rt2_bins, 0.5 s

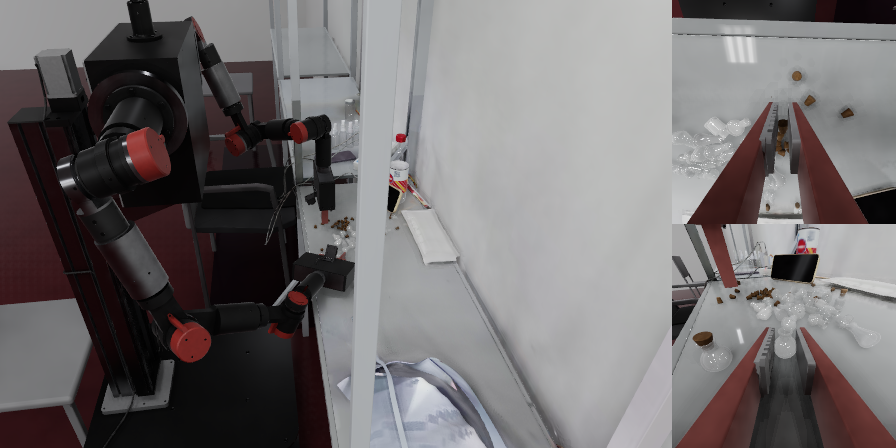R 391 -4 16, 45 85 -27, 88 -47 0, 16. L 372 149 41, 1 0 -100, 0 100 0, 7. Camera 218 -1068 844, 13 82 -56, 99 -15 0

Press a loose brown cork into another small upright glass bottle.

0 128 128 128 128 128 128 225 129 114 134 94 131 175 248
